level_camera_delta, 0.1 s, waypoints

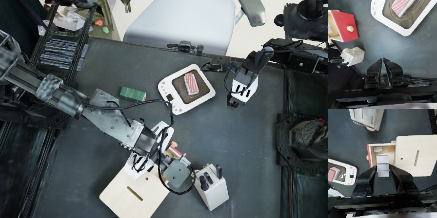R -18 601 43, 20 97 -12, -63 3 -77, 36. L 212 615 196, -20 92 -34, 48 39 79, 0. Camera 745, 0 96 30, 100 0 0

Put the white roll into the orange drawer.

R510492496498500498489 L499501500500500500500
